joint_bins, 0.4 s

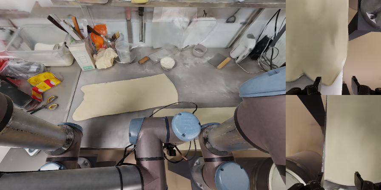R joints 5 -102 132 -120 -90 2, 161 -669 117, 0 0 -100, 100 5 0, 61. L joints 2 -87 119 -123 -90 -180, 148 -119 117, 0 0 -100, -100 -5 0, 59. Camera 70 3 753, 46 -1 -89, 0 -100 1

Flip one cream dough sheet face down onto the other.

120 148 151 85 128 120 175 123 156 133 96 128 123 174
